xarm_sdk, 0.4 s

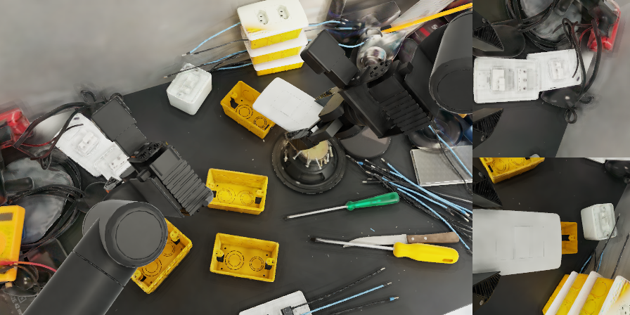R 507 -159 110, 41 28 -87, 55 -84 -1, 81. L 527 156 91, 52 26 -81, 44 -90 0, 75. Camera 164 91 865, 38 -13 -92, -33 -94 0
right.set_servo_cartesian([507.3, -159.3, 110.4, -179.5, -29.6, 32.9])
right.set_gripper_position(634)
left.set_servo_cartesian([526.6, 156.3, 91.3, -179.9, -35.6, 25.9])
left.set_gripper_position(593)

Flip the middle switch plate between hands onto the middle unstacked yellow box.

right.set_servo_cartesian([550.0, -128.0, 101.1, -179.8, -29.9, 33.1])
right.set_gripper_position(536)
left.set_servo_cartesian([533.8, 160.0, 47.8, -178.9, -35.8, 25.0])
left.set_gripper_position(504)
